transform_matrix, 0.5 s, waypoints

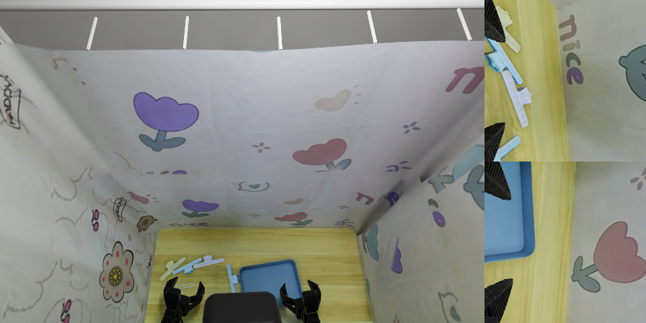R 262 -225 132, 80 12 -60, 13 -99 -2, 95. L 273 215 132, 80 -15 -58, -17 -98 2, 95. Camera 76 -12 1446, 50 1 -87, 0 -100 -1
right matrix: 0.592 0.132 0.795 0.262 0.065 -0.991 0.116 -0.225 0.804 -0.017 -0.595 0.132; gripper: 0.095
left matrix: 0.570 -0.172 0.803 0.273 -0.083 -0.985 -0.152 0.215 0.817 0.020 -0.576 0.132; gripper: 0.095

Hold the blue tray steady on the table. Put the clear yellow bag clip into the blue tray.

right matrix: 0.704 0.152 0.694 0.256 0.036 -0.983 0.179 -0.245 0.709 -0.101 -0.698 0.110; gripper: 0.072
left matrix: 0.731 -0.056 0.680 0.249 -0.021 -0.998 -0.061 0.242 0.682 0.030 -0.731 0.098; gripper: 0.079
